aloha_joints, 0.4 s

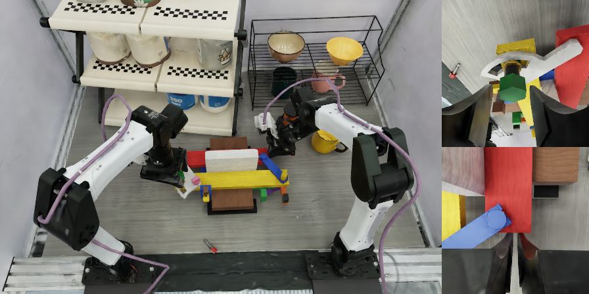R joints 13 103 73 -48 -42 -73, 324 -129 85, -2 70 -72, 100 2 -1, 5. L joints -31 87 73 -75 -1 -109, 223 140 137, 1 1 -100, 98 -20 0, 45. Camera -193 21 953, 53 0 -85, -2 -100 -1
[-0.534, 1.527, 1.274, -1.308, -0.016, -1.894, 0.44, 0.235, 1.803, 1.266, -0.842, -0.734, -1.270, 0.05]

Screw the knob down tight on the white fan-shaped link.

[-0.527, 1.519, 1.265, -1.301, -0.009, -1.881, 0.01, 0.235, 1.803, 1.266, -0.842, -0.734, -1.270, 0.05]
